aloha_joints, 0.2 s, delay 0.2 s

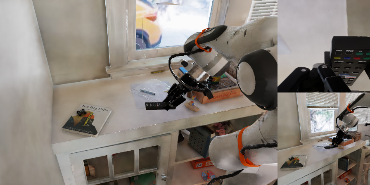R joints -43 -24 16 -150 53 111 -110, 406 -25 86, 26 60 -75, -83 54 15, 45. Camera -165 555 714, 66 -49 -57, -60 -80 0
[-0.743, -0.427, 0.276, -2.617, 0.925, 1.932, -1.923, 0.51]

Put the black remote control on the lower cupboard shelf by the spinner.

[-0.812, -0.525, 0.175, -2.733, 0.825, 1.851, -1.987, 0.05]
